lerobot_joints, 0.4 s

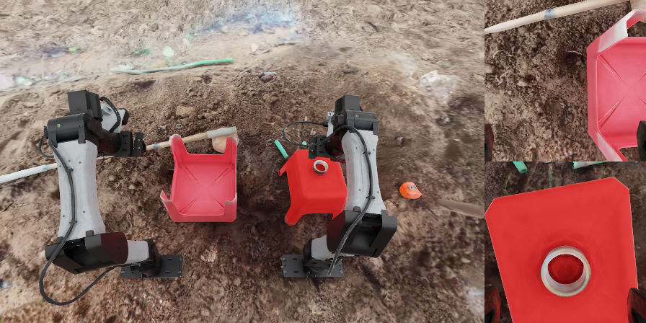R joints -8 82 89 -81 -2 0, 284 -300 628, 28 -1 -96, -13 -99 -3, 87. L joints 13 76 96 -83 7 11, 272 307 693, 46 -1 -89, 1 -100 2, 98. Camera -170 -36 1296, 55 0 -84, 0 -100 0
{"right_j1.pos": -8.0, "right_j2.pos": 81.7, "right_j3.pos": 89.0, "right_j4.pos": -80.9, "right_j5.pos": -1.8, "right_j6.pos": -0.2, "right_grip.pos": 88, "left_j1.pos": 13.2, "left_j2.pos": 76.0, "left_j3.pos": 96.0, "left_j4.pos": -83.2, "left_j5.pos": 6.9, "left_j6.pos": 10.5, "left_grip.pos": 100}

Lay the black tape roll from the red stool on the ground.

{"right_j1.pos": -8.1, "right_j2.pos": 79.6, "right_j3.pos": 78.8, "right_j4.pos": -73.0, "right_j5.pos": -1.9, "right_j6.pos": -0.4, "right_grip.pos": 88, "left_j1.pos": 13.2, "left_j2.pos": 76.0, "left_j3.pos": 96.0, "left_j4.pos": -83.2, "left_j5.pos": 6.9, "left_j6.pos": 10.5, "left_grip.pos": 100}
